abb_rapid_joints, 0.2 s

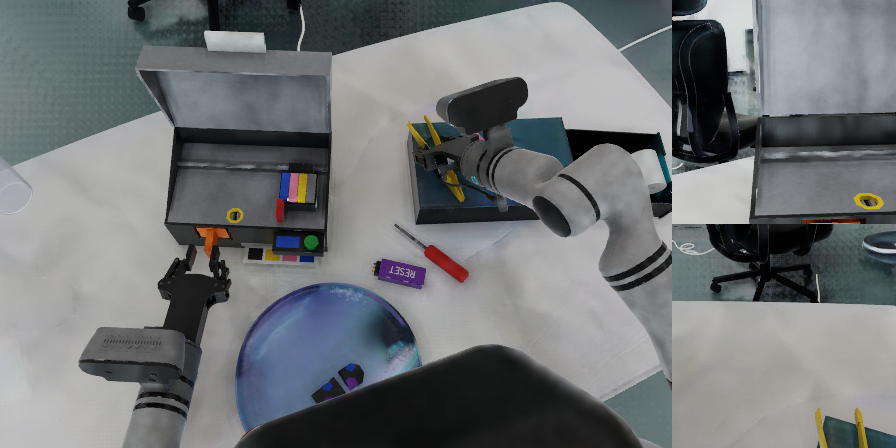R joints 10 109 -96 -101 15 62 15, 455 -277 76, 69 1 -72, 4 -100 2, 43. L joints 17 -118 127 90 141 -6 -150, 395 97 84, 89 -36 -28, -38 -92 0, 27. Camera 101 10 725, 40 -14 -91, -34 -94 0
T_ROB_R: MoveAbsJ [9.9,108.5,-96.5,-100.8,15.4,62.0,15.5], vmax, fine, tool0;
T_ROB_R: g_MoveTo 42.6;
T_ROB_L: MoveAbsJ [17.3,-117.9,127.1,89.9,140.9,-5.6,-150.1], vmax, fine, tool0;
T_ROB_L: g_MoveTo 27.2;

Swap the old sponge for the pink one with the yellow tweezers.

T_ROB_R: MoveAbsJ [9.9,108.5,-96.5,-100.8,15.4,62.0,15.4], vmax, fine, tool0;
T_ROB_R: g_MoveTo 20.7;
T_ROB_L: g_MoveTo 28.0;
